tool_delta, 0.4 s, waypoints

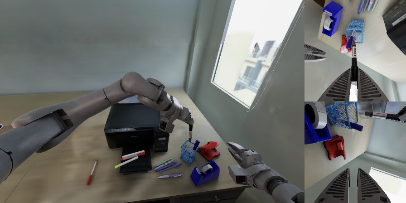R 396 510 415, 6 38 92, -22 -90 38, 24. L 198 419 496, 61 69 39, -67 18 72, 18. Base. Camera 675, 0 51 86, 100 0 0

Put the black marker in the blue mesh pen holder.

R500500500500500500501 L492496508501504510482 B500500500
